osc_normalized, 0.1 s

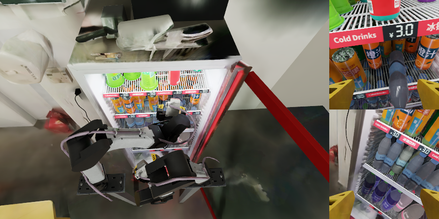R 95 32 -2, 91 35 -23, 42 -82 38, 80. L 288 -104 172, 95 -11 -29, -13 -99 -6, 75. Camera -151 -48 852, 53 -3 -84, -6 -100 0

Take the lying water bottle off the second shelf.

[0.000, 0.000, 0.000, 0.000, 0.000, 0.000, -0.70, -0.031, -0.002, -0.073, -0.002, 0.036, -0.011, -0.61]
